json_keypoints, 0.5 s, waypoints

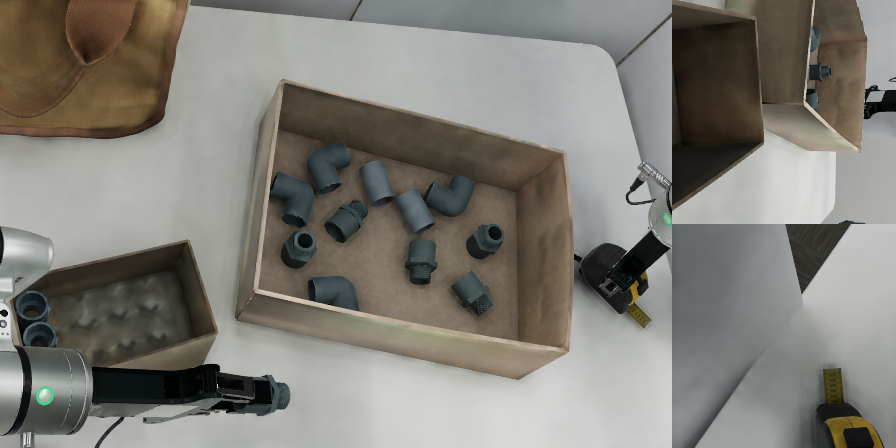R 391 -414 44, -3 -20 -98, -62 77 -14, 33. L 268 26 147, 0 -92 -40, 0 -40 92, 24. Camera 127 190 855, 35 -32 -88, -13 -95 29
{"right": {"points": [394.5, -390.7, 161.5, 407.2, -434.8, 47.5, 374.5, -393.9, 40.3]}, "left": {"points": [268.7, 136.1, 194.8, 268.1, 17.3, 166.8, 268.3, 34.9, 126.6]}}

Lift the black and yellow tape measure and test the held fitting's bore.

{"right": {"points": [328.6, -383.5, 196.4, 329.5, -406.9, 78.3, 320.9, -388.9, 76.3]}, "left": {"points": [268.5, 136.0, 194.6, 268.1, 22.0, 155.8, 268.1, 30.0, 137.5]}}
